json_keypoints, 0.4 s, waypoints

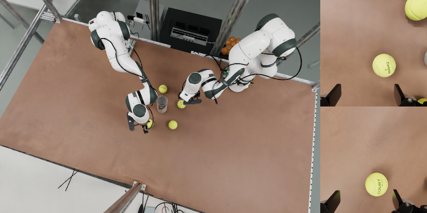R 566 -77 151, 0 -1 -100, -85 -52 0, 89. L 288 168 153, -2 3 -100, 38 -92 -3, 89. Camera 779 107 1433, -28 -9 -96, -30 95 0
{"right": {"points": [566.1, -76.1, 270.8, 612.7, -48.7, 150.7, 520.2, -105.4, 150.9]}, "left": {"points": [290.0, 164.3, 273.4, 308.8, 117.6, 151.6, 267.5, 218.3, 155.4]}}

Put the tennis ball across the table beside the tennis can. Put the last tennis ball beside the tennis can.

{"right": {"points": [566.6, -75.2, 269.6, 613.0, -46.9, 149.5, 520.0, -103.5, 149.6]}, "left": {"points": [291.6, 162.1, 271.4, 309.7, 115.1, 149.6, 268.4, 216.1, 153.4]}}
